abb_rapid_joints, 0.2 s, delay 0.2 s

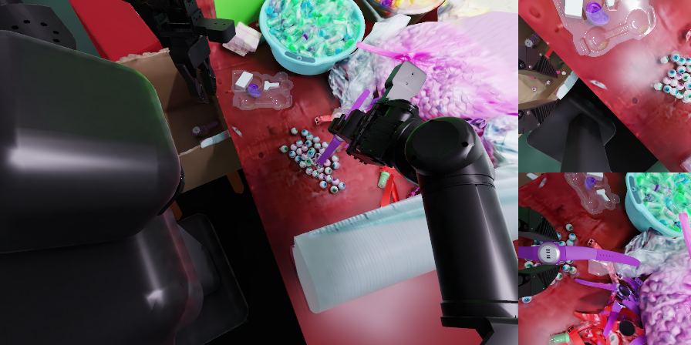R joints -100 -29 95 -90 -141 50 -34, 471 45 154, 18 46 -87, 58 -76 -28, 32. L joints -70 105 -67 -143 71 66 -36, 241 316 103, 2 -38 -93, -76 -60 23, 29. Camera 153 -173 751, 16 33 -93, 90 -44 0
T_ROB_R: MoveAbsJ [-99.5,-28.7,95.1,-90.2,-141.3,50.1,-33.9], vmax, fine, tool0;
T_ROB_R: g_MoveTo 32.0;
T_ROB_L: MoveAbsJ [-69.8,105.3,-67.3,-142.6,70.6,65.7,-36.2], vmax, fine, tool0;
T_ROB_L: g_MoveTo 29.2;

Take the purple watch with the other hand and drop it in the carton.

T_ROB_R: MoveAbsJ [-81.7,-36.4,86.9,-113.8,-137.8,19.9,-37.3], vmax, fine, tool0;
T_ROB_R: g_MoveTo 0.0;
T_ROB_L: MoveAbsJ [-69.1,97.4,-64.0,-129.5,115.3,56.7,0.4], vmax, fine, tool0;
T_ROB_L: g_MoveTo 38.1;
